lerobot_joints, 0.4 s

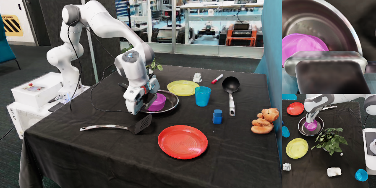R joints -3 31 -18 -99 33 124 22, 637 -170 38, 7 27 -96, -24 -93 -28, 5. Camera 1007 -916 533, -42 78 -46, 90 44 -7
{"j1.pos": -3.2, "j2.pos": 31.1, "j3.pos": -17.6, "j4.pos": -99.2, "j5.pos": 32.7, "j6.pos": 124.4, "j7.pos": 22.2, "grip.pos": 6}

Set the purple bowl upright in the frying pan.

{"j1.pos": -3.2, "j2.pos": 31.2, "j3.pos": -17.7, "j4.pos": -99.0, "j5.pos": 32.7, "j6.pos": 124.5, "j7.pos": 22.0, "grip.pos": 34}
